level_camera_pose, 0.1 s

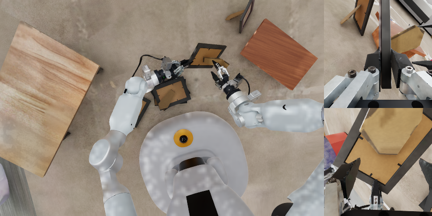R 233 958 -6, -39 66 65, 14 74 -66, 77. L 130 973 23, 89 21 41, 44 -63 -64, 13. Camera 1162, -1 98 -21, 100 1 0
R558739248461566565514574434077 L532743256589521541544437436013

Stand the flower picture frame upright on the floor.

R557737239463572558512566426078 L529740260586530541551446433000
